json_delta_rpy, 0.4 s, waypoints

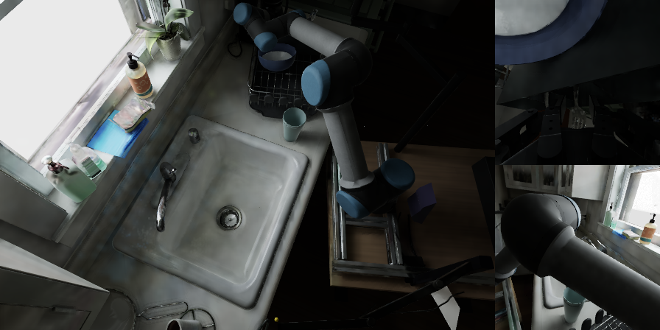R 407 -694 164, -58 -54 -61, 73 -68 -10, 32. Camera 475 498 1142, 3 -45 -89, -100 -8 0

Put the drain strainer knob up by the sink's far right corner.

{"arm": {"position": {"x": 25.6, "y": 27.6, "z": 60.4}, "rotation": {"roll": 0.0, "pitch": -0.2, "yaw": 0.0}, "grip": 0.30}}
